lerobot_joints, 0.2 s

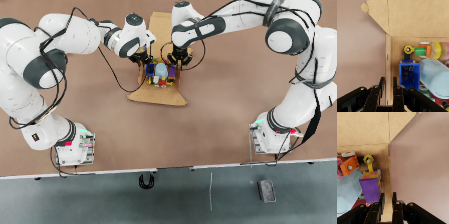R joints 29 30 20 -109 8 124 55, 337 -64 86, -35 2 -94, -20 -98 5, 20. L joints -64 17 16 -129 -5 143 -34, 370 146 91, 0 5 -100, -19 -98 -5, 20. Camera -255 16 1139, 31 0 -95, -6 -100 -1
{"right_j1.pos": 28.9, "right_j2.pos": 29.8, "right_j3.pos": 19.9, "right_j4.pos": -109.1, "right_j5.pos": 8.1, "right_j6.pos": 124.3, "right_j7.pos": 55.0, "right_grip.pos": 22, "left_j1.pos": -64.3, "left_j2.pos": 17.0, "left_j3.pos": 16.4, "left_j4.pos": -129.5, "left_j5.pos": -4.6, "left_j6.pos": 143.3, "left_j7.pos": -34.0, "left_grip.pos": 23}

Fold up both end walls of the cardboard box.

{"right_j1.pos": 28.8, "right_j2.pos": 29.5, "right_j3.pos": 19.9, "right_j4.pos": -109.8, "right_j5.pos": 8.3, "right_j6.pos": 124.5, "right_j7.pos": 54.6, "right_grip.pos": 23, "left_j1.pos": -64.4, "left_j2.pos": 17.1, "left_j3.pos": 16.6, "left_j4.pos": -129.4, "left_j5.pos": -3.8, "left_j6.pos": 143.6, "left_j7.pos": -34.5, "left_grip.pos": 7}
